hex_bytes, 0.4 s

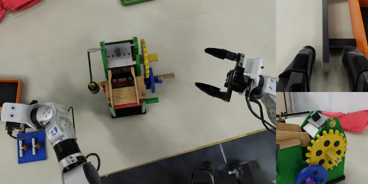R 152 628 218, -95 -11 30, 30 1 95, 81. L -360 819 136, -86 51 3, 4 0 100, 22. Camera 835, 0 97 25, 100 0 0

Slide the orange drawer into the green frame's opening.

8008008008008008000047F97FF8037FD8057F7BB9
